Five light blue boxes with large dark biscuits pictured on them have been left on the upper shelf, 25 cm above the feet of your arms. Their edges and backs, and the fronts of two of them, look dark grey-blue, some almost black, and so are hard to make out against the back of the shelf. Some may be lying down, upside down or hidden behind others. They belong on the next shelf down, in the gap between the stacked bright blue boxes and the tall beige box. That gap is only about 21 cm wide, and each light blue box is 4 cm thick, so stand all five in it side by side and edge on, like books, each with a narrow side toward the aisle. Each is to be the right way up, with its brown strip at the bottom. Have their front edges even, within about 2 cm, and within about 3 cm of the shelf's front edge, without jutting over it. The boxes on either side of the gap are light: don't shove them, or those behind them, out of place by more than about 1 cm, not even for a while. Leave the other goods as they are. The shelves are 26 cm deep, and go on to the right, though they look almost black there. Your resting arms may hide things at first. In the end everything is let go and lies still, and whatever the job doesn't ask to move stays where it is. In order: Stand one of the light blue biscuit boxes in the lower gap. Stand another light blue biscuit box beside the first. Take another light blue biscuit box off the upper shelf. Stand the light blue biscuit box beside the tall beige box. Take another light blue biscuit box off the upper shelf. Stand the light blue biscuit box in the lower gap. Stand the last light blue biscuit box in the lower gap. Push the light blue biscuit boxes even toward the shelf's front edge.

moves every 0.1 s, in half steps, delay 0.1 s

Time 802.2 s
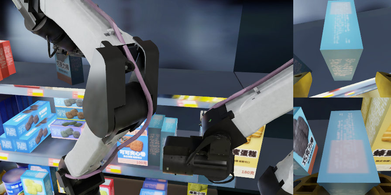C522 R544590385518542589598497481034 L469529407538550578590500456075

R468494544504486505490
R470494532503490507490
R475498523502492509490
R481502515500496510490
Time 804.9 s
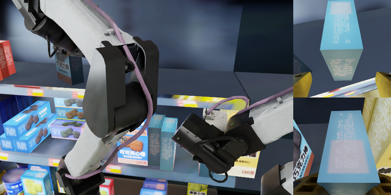C522 R546591392516541590598500483034 L469529407538550578590500456075

R504514502
R503522500497500497490
R504526499498500494490
R504522499498502494529
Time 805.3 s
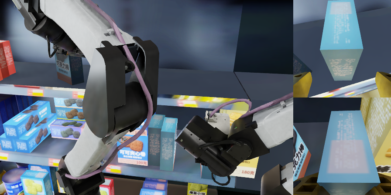C522 R548594391516541590598499483034 L469529407538550578590500456075

R503514500497502497529
R504510499497500497519
R502506499
R503506500
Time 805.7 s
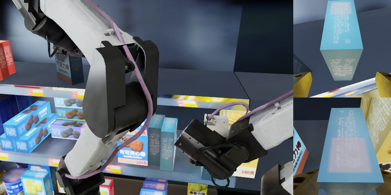C522 R548595391517541590598498482061 L469529407538550578590500456075

R503506500
R506502485501506502500
R509496472505510503500
R509504460504510505500
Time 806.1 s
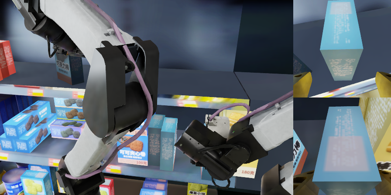C522 R548596391517541589598498482061 L469529407538550578590500456075

R506502457505512509500
R497496461508508507500
R488488469510504502500
R486498486511502504460
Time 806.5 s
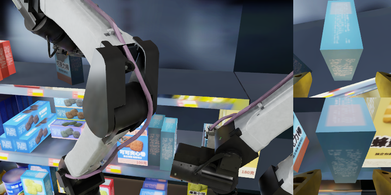C522 R546599384517543589598500482061 L469529407538550578590500456075

R490508498511502507460
R495518504509500508471
R494516502508498507492
R500514503507498502495
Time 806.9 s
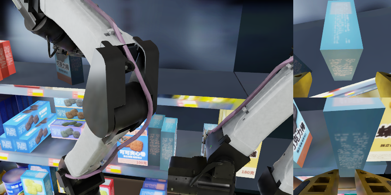C522 R544602382516542589598503481017 L469529407538550578590500456075

R501510502506500498500
R508510501505500493500
R510510500502500490500
R513508500501500492500
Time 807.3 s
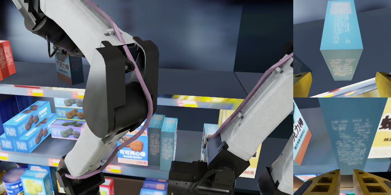C522 R544605382515542590598504481014 L469529407538550578590500456075

R514510499501500492500
R513506500501500492500
R512504498501500492500
R507500499502498493500
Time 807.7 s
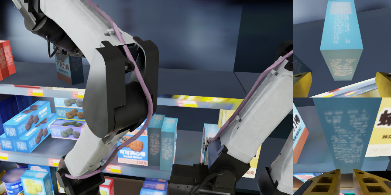C522 R545606382516542589598503481014 L469529407538550578590500456075

R507500499502498493500
R507500499502500493500
R507498499501500492500
R507496499502500493500
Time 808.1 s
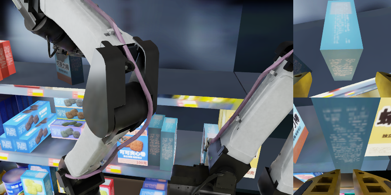C522 R546607382516542589598503481014 L469529407538550578590500456075

R506494501
R503494500
R501494502
R498496501
